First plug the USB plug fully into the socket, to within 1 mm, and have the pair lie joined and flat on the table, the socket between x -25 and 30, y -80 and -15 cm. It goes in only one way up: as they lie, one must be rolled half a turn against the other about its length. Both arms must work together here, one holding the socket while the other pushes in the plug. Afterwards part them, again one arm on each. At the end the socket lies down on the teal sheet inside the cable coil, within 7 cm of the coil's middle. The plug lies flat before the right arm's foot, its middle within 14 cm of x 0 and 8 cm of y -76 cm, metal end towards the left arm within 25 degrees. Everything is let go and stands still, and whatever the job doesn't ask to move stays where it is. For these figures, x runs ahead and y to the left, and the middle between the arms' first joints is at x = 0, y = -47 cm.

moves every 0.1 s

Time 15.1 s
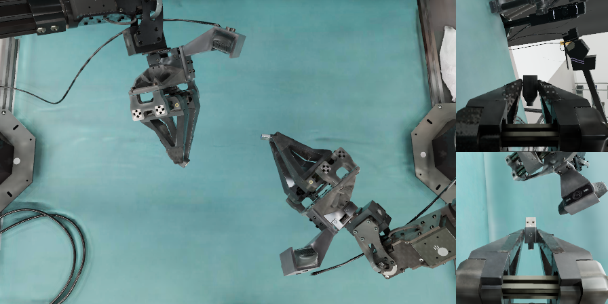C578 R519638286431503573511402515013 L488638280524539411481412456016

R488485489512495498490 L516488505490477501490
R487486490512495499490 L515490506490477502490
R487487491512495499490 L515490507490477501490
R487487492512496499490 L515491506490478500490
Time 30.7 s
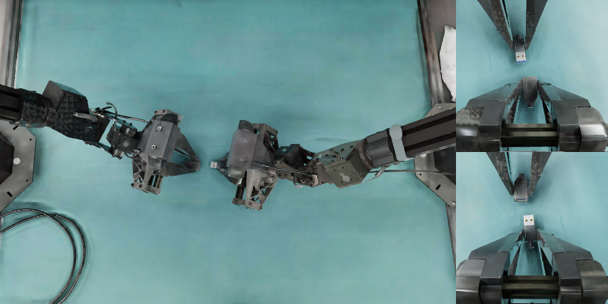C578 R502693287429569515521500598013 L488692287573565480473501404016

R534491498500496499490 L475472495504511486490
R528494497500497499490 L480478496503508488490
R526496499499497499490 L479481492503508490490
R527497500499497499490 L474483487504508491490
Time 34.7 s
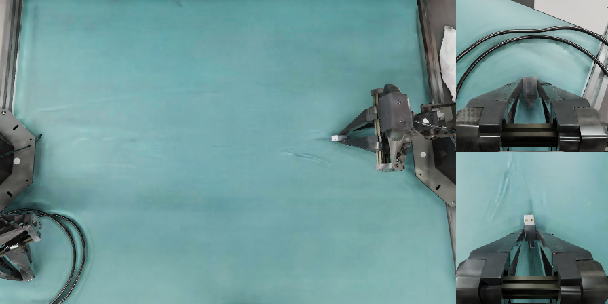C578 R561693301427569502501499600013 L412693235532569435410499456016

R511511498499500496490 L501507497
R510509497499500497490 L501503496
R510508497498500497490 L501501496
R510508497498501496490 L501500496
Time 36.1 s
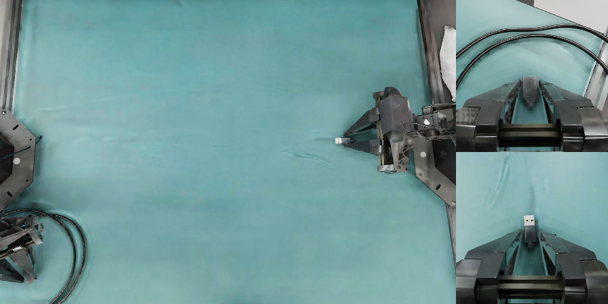C578 R563695301430571501502500600025 L412694234531570435410500457028

R500500500500500500518 L501500500500500500518
hold
hold
hold
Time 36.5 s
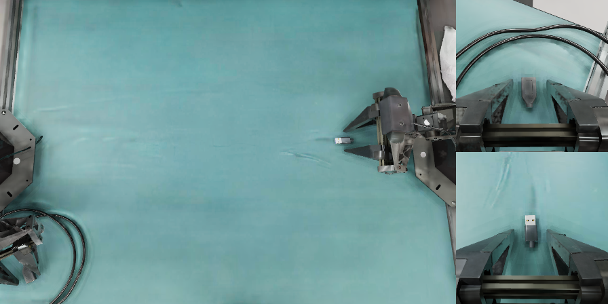C578 R564695300430571501501500600036 L412694234531570435410500457038

hold
R499492501500500501500 L500493500499500500500
R499485501500500502500 L500486499498500499500
R496475502500501505500 L502475497495500498500
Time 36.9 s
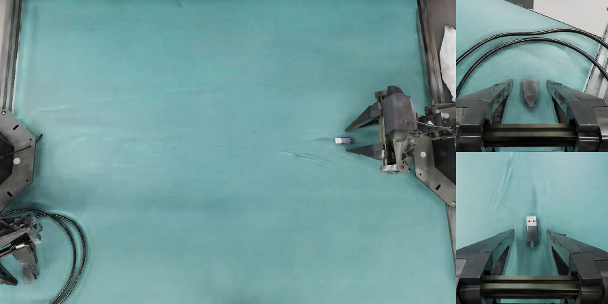C578 R564692300429570500502501600036 L412691234531568434410500457038

R493467502501500508500 L502468494494500497500
R491468503502499508500 L503469493494500497500
R489471505504499508500 L502474493494500498500
R491481505504499505500 L501484495496501498500
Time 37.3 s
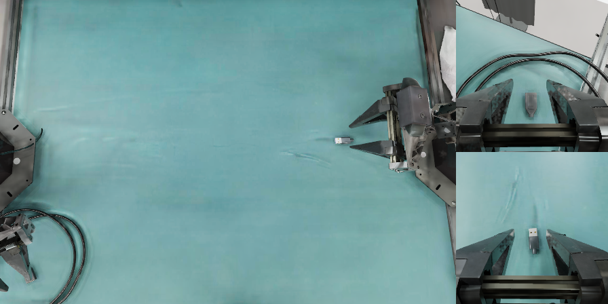C578 R563684300424565501502501600036 L413681233534563430410499456038

R493489504502499503500 L500492496
R494493503 L500497497
R494494503 L500497497
R493494504 L500498497
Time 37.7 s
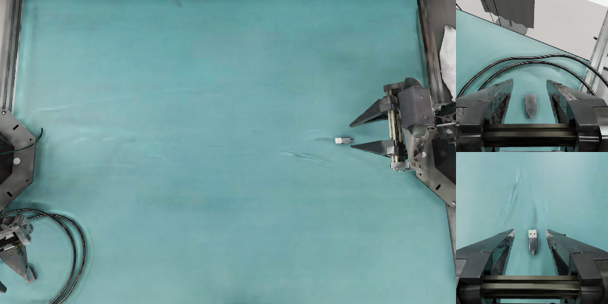C578 R563683300423564500500500600036 L413680232534562429410499456038

R493494504 L500498497
R495495503 L500499498
R498497502 L500498498
R499499501
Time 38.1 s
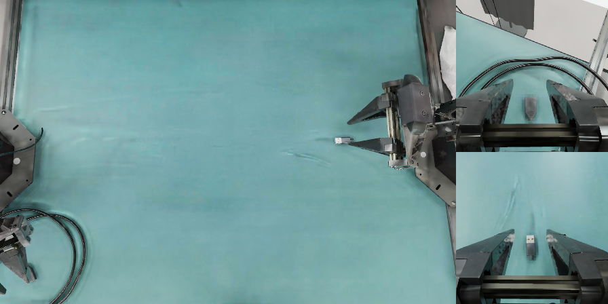C578 R561681300422563501501500600036 L413680232534561429410500457038

hold
hold
hold
hold
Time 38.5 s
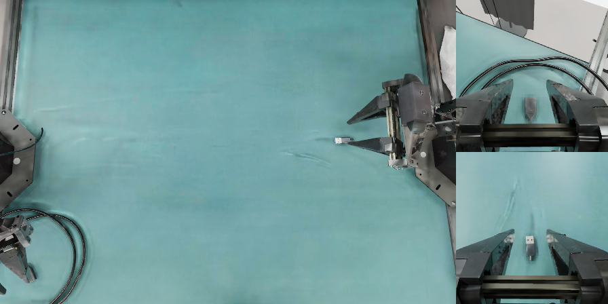C578 R561681301422563501501500600036 L413680232534561429410500457038

hold
hold
hold
hold
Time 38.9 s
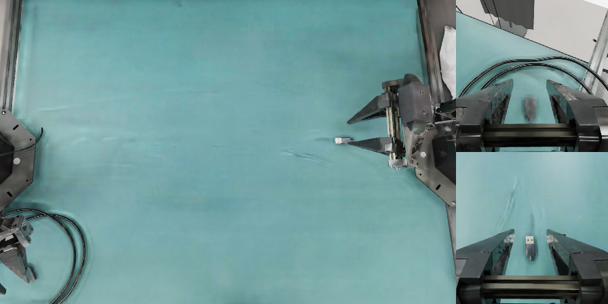C578 R561681301422563501501500600036 L413680232534561429410499457038

hold
hold
hold
hold
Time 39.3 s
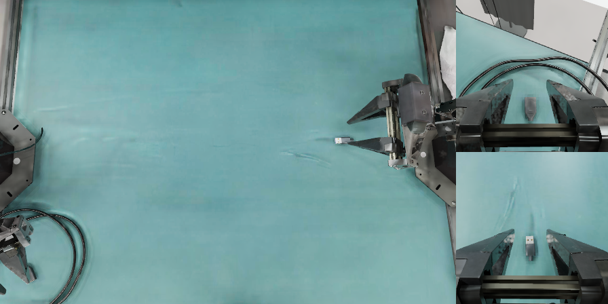C578 R561681301422563501501500600036 L413680232534561429410499457038

hold
hold
hold
hold
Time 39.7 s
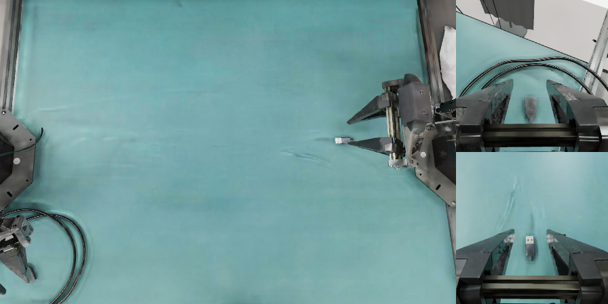C578 R561681301422563501501500600036 L413680232534561429410499457038

done
